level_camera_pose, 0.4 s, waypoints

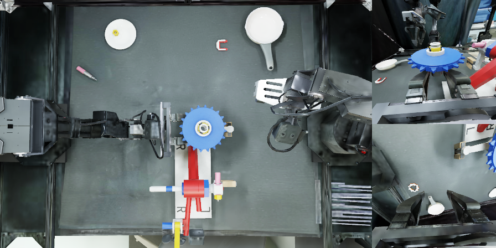R 218 683 111, -9 100 3, -98 -9 16, 60. L 32 727 28, 100 -1 0, 0 0 -100, 28. Camera 832, -1 100 6, 100 1 0
R555671278491600503402491516060 L508682257600499500500500400028

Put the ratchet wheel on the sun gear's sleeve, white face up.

R582692291500600500410500544062 L508682257600500500500500400000
